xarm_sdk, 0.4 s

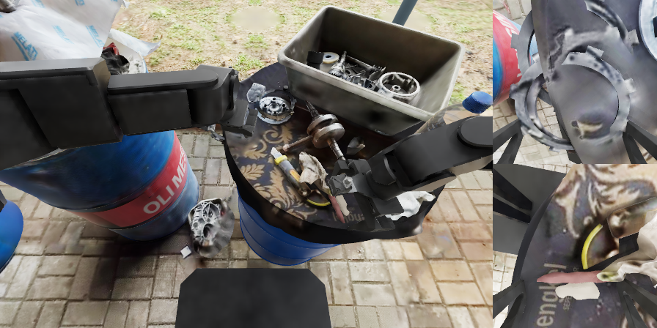R 371 -170 17, -7 37 -93, 98 18 0, 92. L 569 76 13, 17 -3 -99, -21 -98 -1, 100. Base. Camera 219 25 448, 50 0 -87, 0 -100 0
right.set_servo_cartesian([371.5, -170.3, 16.8, -179.7, -22.0, 100.4])
right.set_gripper_position(780)
left.set_servo_cartesian([568.8, 75.6, 13.5, -179.7, -9.9, -12.4])
left.set_gripper_position(846)
base.move(0.0, 0.0, 0.0)

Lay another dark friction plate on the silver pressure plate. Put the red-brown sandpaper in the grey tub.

right.set_servo_cartesian([372.1, -170.1, 16.5, -179.7, -22.0, 100.3])
right.set_gripper_position(552)
left.set_servo_cartesian([569.6, 74.9, 14.5, -179.7, -9.9, -12.4])
left.set_gripper_position(714)
